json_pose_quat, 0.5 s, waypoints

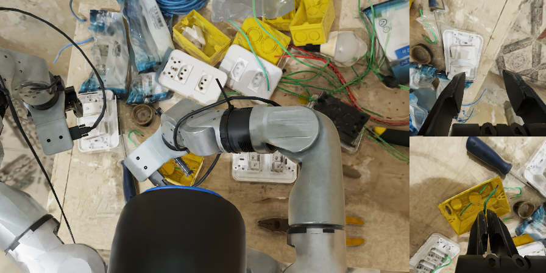R 234 70 70, -3 22 -97, 71 69 13, 2. L 280 260 93, -1 0 -100, -35 94 0, 50. Camera 17 -15 883, 30 2 -95, 7 -100 0
{"right": {"position": [0.234, 0.070, 0.070], "rotation": [0.059, -0.380, -0.918, -0.097], "gripper": 0.002}, "left": {"position": [0.280, 0.260, 0.093], "rotation": [0.004, 0.178, -0.984, 0.000], "gripper": 0.050}}

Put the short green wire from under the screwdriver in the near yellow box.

{"right": {"position": [0.233, 0.068, 0.049], "rotation": [0.058, -0.380, -0.918, -0.097], "gripper": 0.000}}
